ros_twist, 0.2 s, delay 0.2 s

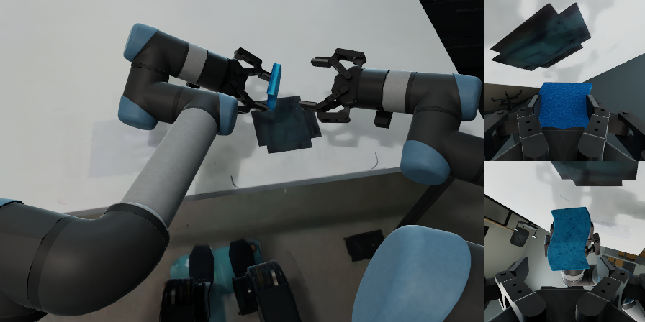R 704 -214 180, 50 80 -33, -85 40 -33, 85. L 747 -137 112, -16 -87 -46, 86 -35 36, 55. Camera 136 -9 856, 51 -6 -86, -12 -99 0

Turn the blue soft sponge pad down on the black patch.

right_twist: {linear: {x: 0.029, y: 0.068, z: -0.013}, angular: {x: -0.13, y: -0.01, z: 0.04}}
right_gripper: {position: 0.085}
left_twist: {linear: {x: 0.000, y: 0.000, z: 0.000}, angular: {x: 0.00, y: 0.00, z: 0.00}}
left_gripper: {position: 0.015}
